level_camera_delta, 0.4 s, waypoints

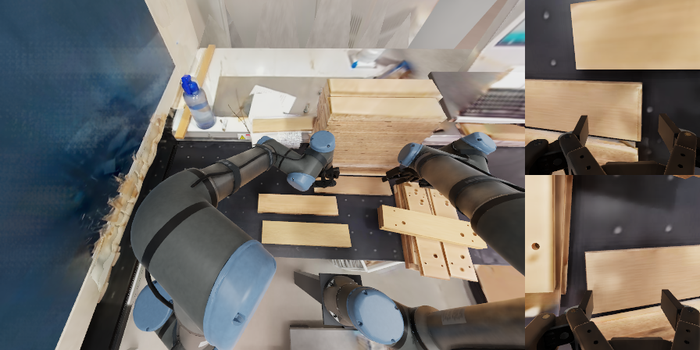R 578 734 328, -26 96 1, -96 -26 5, 73. L 258 730 330, 26 97 -1, -97 26 5, 75. Camera 811, -1 90 45, 100 1 0

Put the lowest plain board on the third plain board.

R512506504500500500499 L512506506500500500499
